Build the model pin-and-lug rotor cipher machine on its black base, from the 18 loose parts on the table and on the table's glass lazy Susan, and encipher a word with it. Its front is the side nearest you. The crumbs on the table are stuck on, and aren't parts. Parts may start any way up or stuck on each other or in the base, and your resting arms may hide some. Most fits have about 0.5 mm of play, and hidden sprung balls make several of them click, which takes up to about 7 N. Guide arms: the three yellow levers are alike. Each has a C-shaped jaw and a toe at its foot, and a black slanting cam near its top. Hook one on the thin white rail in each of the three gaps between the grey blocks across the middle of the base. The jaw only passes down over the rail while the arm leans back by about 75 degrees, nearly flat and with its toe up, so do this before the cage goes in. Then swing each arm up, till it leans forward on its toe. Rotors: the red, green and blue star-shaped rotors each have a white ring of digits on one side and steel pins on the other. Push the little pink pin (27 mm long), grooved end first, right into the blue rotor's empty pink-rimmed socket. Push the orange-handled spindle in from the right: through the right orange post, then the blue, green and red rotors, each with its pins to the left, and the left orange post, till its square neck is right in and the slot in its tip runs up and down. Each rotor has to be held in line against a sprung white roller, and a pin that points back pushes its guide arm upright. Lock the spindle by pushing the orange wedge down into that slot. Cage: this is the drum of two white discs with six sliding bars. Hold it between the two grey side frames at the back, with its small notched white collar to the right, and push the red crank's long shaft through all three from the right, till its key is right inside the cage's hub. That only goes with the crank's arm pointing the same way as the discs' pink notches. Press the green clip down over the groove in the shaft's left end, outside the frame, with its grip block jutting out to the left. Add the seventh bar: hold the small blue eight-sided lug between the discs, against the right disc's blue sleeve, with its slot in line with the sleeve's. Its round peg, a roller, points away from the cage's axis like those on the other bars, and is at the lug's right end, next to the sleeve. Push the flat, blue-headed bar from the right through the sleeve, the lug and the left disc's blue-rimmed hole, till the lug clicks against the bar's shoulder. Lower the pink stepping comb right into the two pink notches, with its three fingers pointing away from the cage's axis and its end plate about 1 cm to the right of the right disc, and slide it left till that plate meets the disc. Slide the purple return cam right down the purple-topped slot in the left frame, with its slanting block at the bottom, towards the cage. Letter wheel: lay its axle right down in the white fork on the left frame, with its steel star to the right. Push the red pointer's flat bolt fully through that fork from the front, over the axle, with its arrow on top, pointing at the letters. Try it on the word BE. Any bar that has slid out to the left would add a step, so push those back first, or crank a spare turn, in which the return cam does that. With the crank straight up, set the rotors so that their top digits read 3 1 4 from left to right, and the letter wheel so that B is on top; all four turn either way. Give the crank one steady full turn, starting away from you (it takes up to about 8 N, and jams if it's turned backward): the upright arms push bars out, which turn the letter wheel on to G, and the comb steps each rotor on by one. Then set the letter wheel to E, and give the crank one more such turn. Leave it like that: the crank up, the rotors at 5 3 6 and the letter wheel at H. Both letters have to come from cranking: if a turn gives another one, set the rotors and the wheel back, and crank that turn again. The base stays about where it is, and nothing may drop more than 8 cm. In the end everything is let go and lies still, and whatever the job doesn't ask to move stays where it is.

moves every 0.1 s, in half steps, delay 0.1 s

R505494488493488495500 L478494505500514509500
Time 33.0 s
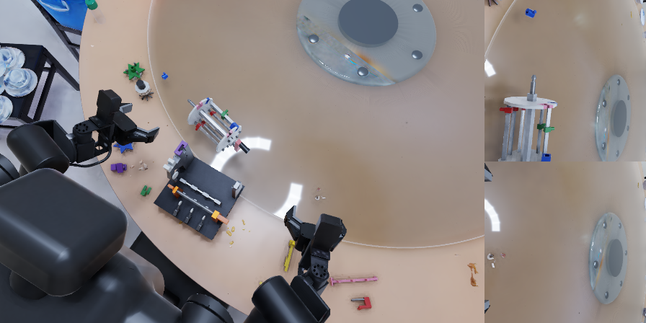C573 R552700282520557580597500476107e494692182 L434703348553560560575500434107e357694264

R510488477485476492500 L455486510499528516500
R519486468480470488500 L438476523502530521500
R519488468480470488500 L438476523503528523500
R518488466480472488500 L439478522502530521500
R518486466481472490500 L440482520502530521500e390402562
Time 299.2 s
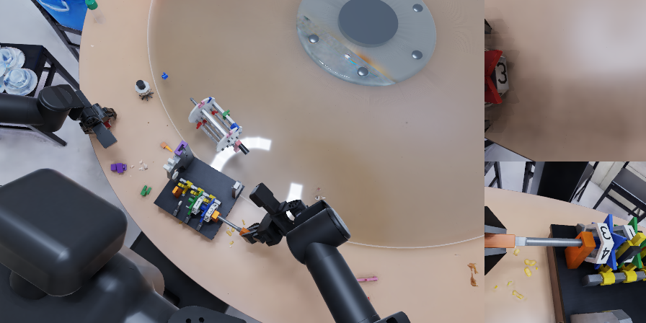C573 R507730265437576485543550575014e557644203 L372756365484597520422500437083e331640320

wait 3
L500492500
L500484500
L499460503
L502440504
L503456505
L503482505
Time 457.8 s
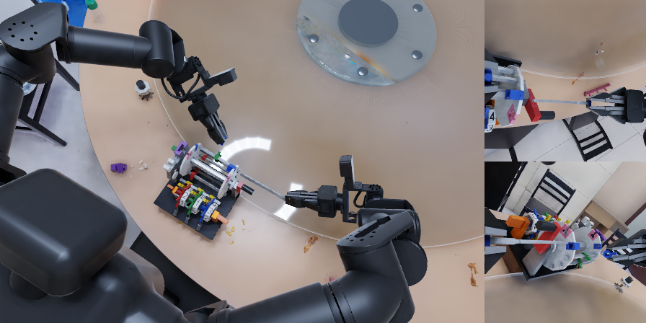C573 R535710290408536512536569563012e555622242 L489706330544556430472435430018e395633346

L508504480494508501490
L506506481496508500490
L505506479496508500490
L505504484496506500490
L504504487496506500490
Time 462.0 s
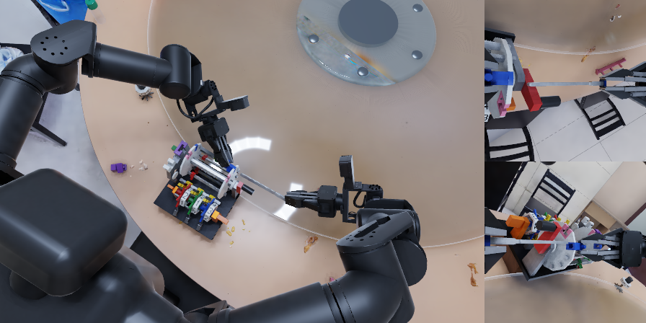C573 R535710290408536513536570562012e555623242 L492713315536550421465429439018e404639344

R491510505
R491510505
R492508506
R494506505
R497502504
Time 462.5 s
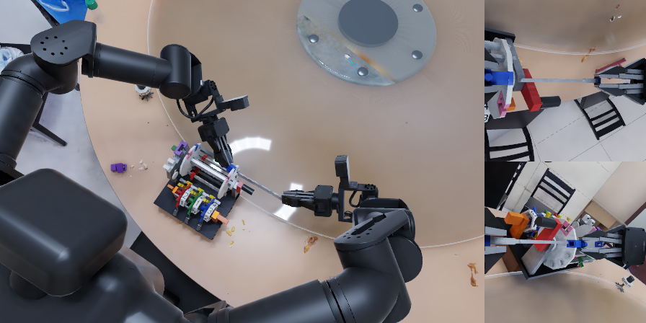C573 R533712291408536512536570562012e554624243 L492713316536550421465429439018e404639344

hold
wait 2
R496500505
R492500506
R493500504
R494500505
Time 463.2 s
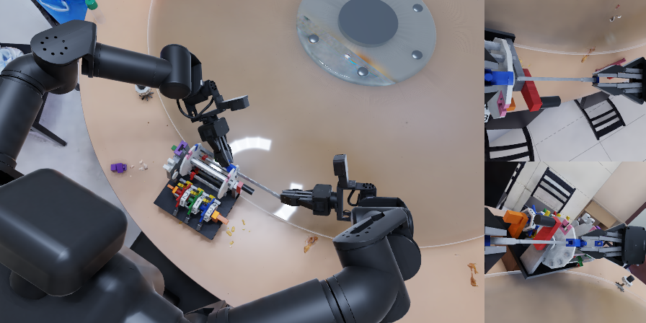C573 R532712292408536512536569562012e554624244 L492713316536550421465429439018e404639344

R490500507501502502490
R491500505
R496500500
hold
hold
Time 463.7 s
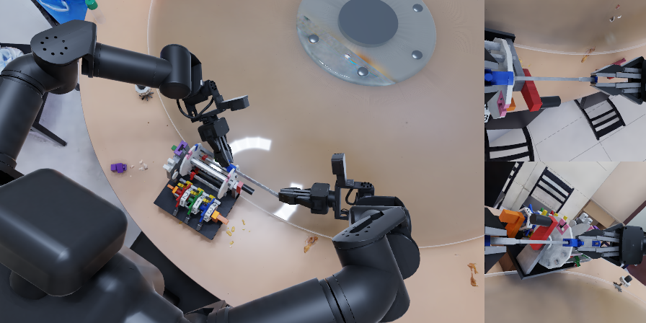C573 R531712293408536513536569562012e554624244 L492713316536550421465429439018e404639344

hold
R498500501
R495502503
R493502504
R491500505
R491500505
R491500505
R493500504
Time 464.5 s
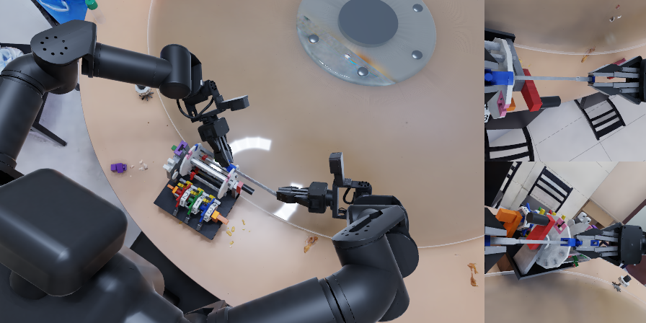C573 R529713294408535514536569562012e554624245 L492713316536550421465429439018e404639344

R492500502
R494500501
hold
hold
hold
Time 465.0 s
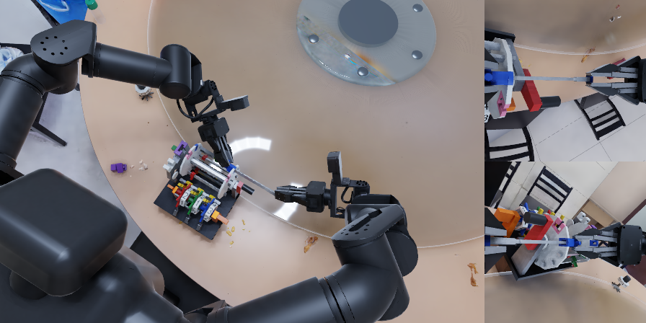C573 R529712294408535514536569563012e554623245 L492713316536550421465429439018e404639344

hold
R495500503
R488500506
R488500506
R491500505
R494500505
R492500506
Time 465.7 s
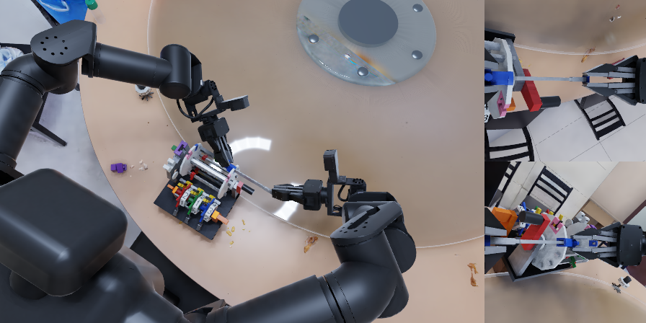C573 R526713295408536513536569562012e553623246 L492713316536550421465429439018e404639344

R491498505
R493498504
R494498505
R490500507
R488500508
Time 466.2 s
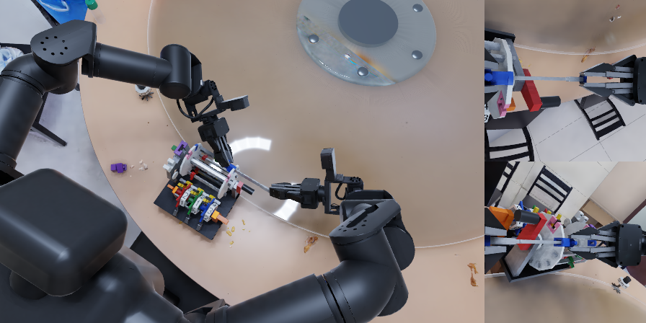C573 R524713297408536513536569562012e553623247 L492713316536550421465429439018e404639344

R491498505
hold
hold
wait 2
R480500513
R458500524
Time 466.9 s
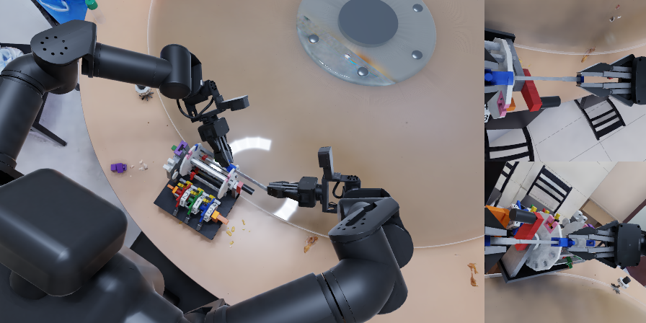C573 R522713298408536514536570562012e552622248 L492713316536550421465429439018e404639344

R447498532
R449498531
R455498526
R464498521
R474498516
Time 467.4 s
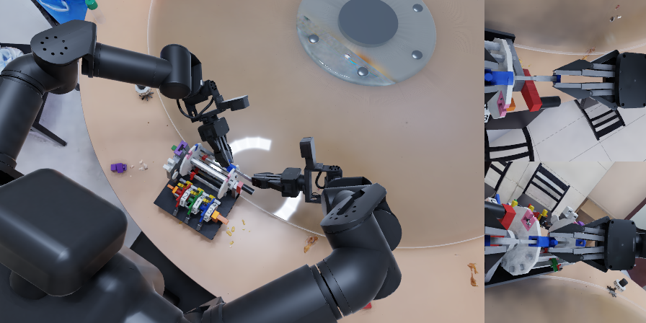C573 R511713305408536514536569562012e550621252 L492713316536550421465429439018e404639344

R481498512
R487500509e503504496
R490500507e503504496
R493500504
R493500504
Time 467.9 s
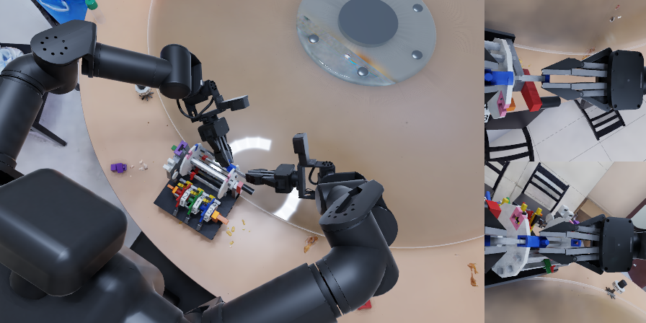C573 R508713306408536513536570562012e550621253 L492713316536550421465429439018e404639344

R491500505
R492500506
R488500508
R485500510
R484498508
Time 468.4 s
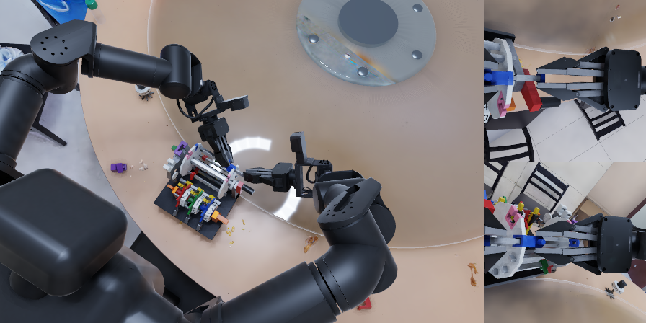C573 R505713308408536513536569562012e549621254 L492713316536550421465429439018e404639344

R488500506
R488500506
R487500509
R488500506
R491500505
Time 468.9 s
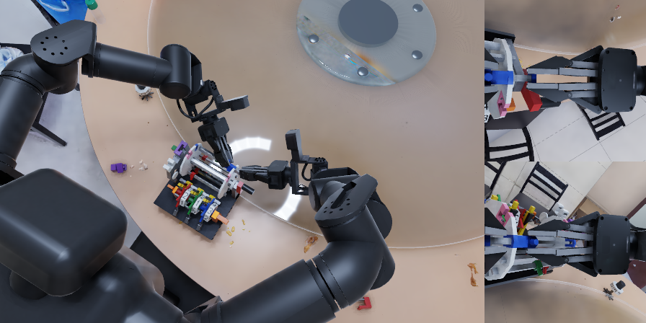C573 R503713309408536513536569562012e548621255 L492713316536550421465429439018e404639344

R495500503
hold
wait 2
R498498501499498498490 L501500497499500498490
R498498501498498496490 L499500498498498496490
hold
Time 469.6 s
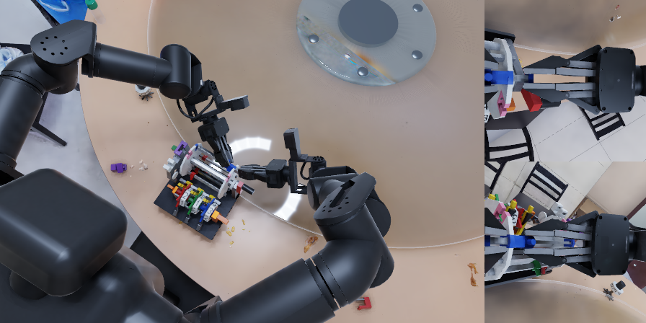C573 R502712310408537513536569562012e548621256 L492713316537550421464429439018e404639344

hold
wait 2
R499500503
R497500504
R496500505
R494500505
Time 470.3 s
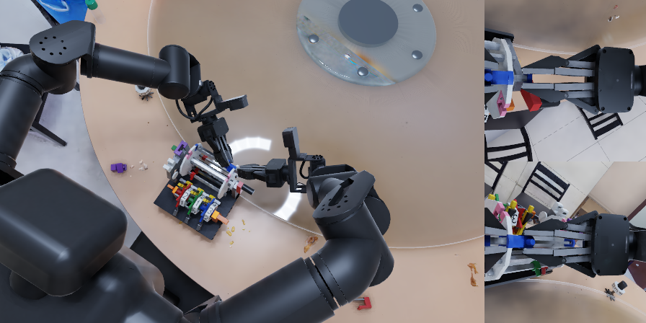C573 R502712310408537512536569562012e548620256 L492713316537549421464429439018e403639344

R494500505
R494500505
R492500506
R492500506
R491498505 L503498496
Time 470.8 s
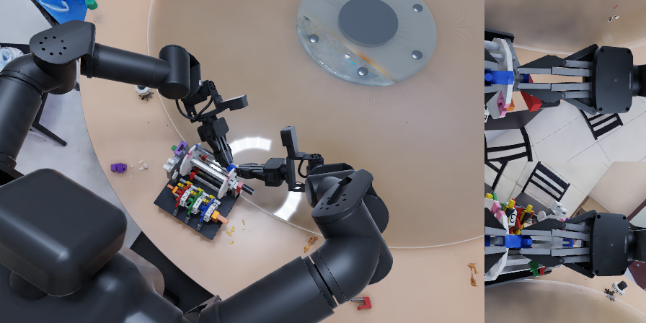C573 R501712310408537512536569562012e547620257 L492713316537549421464429439018e403639344

R491498505 L504498495
R493498504 L503496494499502498490
R493496504 L505496493
R495498503 L504498495
R498498501 L503498496
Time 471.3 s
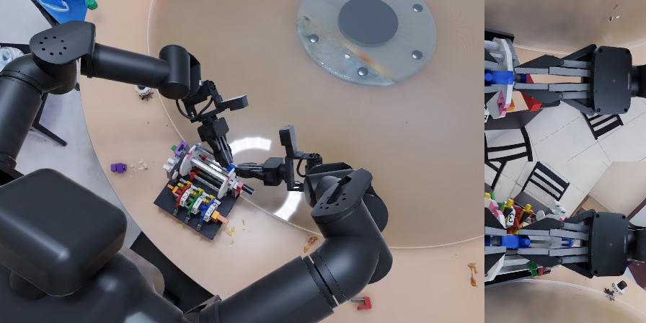C573 R500712311408538512537569562012e547620257 L492713316537550421464429439018e403639344

R498498501 L503498496
L503498496
L503498496
L503498496
L503498496
L503498496
L503498496
L503498496
L503498496
L503498496
L503498496
L503498496
L503498496
R498500501500500500514 L501500497499500498514
R498500501500500500514 L500500500499500498509
R500500500500500500512 L499502498500500500507
R506504499 L494506501
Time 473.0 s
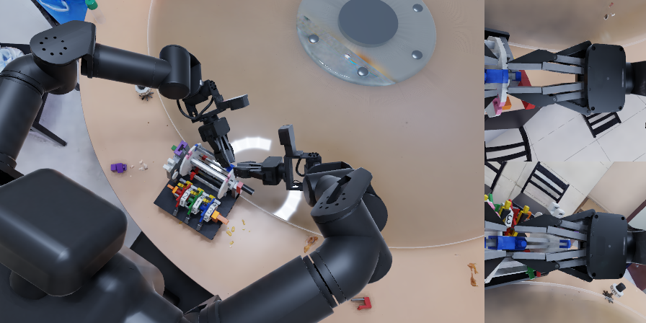C573 R499712311408537512536569563024e547620257 L493712315538548421463430439026e403639344

R506504499 L494506501
R504504500 L492506502
R502504499 L492506502
L492506502
L496504500
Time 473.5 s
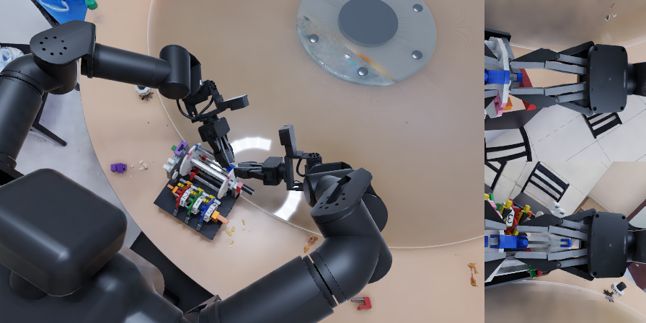C573 R500712311408537512536569562024e547620257 L492712315537549421464430439026e403639344

L497502499
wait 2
R515494499
R529488496
R538484496
R538484496
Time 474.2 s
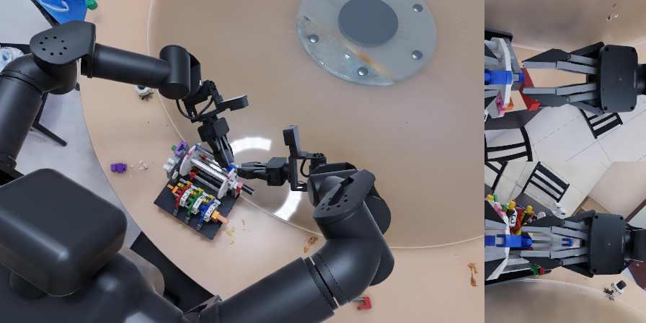C573 R505710310408537512536570562024e549618254 L492712315537549421464430439026e403639344

R544486498497512495520
R549488499494526489520
R546490494494532488514
R542490490494534488500
R540494486494534488500e522468434 L493492513
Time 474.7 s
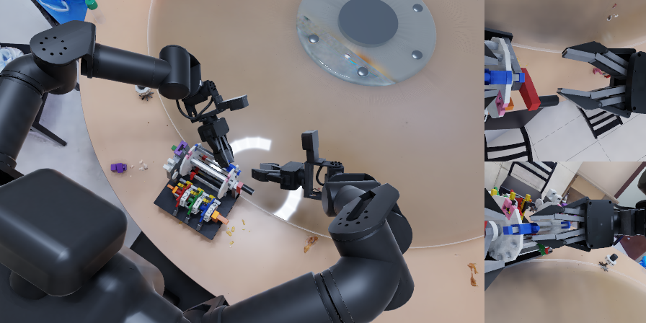C573 R516709309416546529555568549043e552612246 L492712315537549421464430439026e403639345

R541494483494534488500e522472430 L488486524
R539496480494536488500 L487480536
R539498475494536488500 L487480536
R534500474494530489500 L468478534505498502522
R529500478495524491500 L447476532510496506522
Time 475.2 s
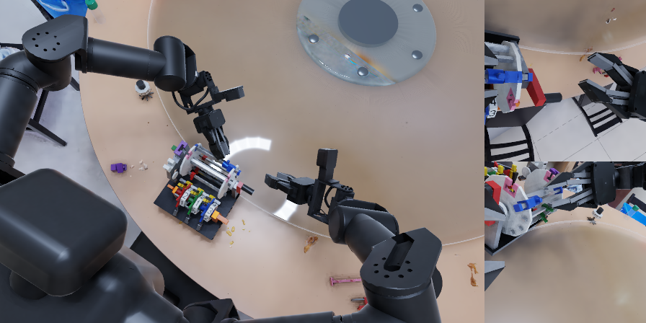C573 R527710303437559550576562522043e556605230 L485708323537551422465430438038e397634346

R526500480496522493500 L440474531511494508515
R527502477496522493500 L437476526514496509500
R526504475495524491500 L435482522516496510500
R527502477495524491500e503498444 L435482522515494508500
R526502475496524493500e504502442 L433486519514494509500
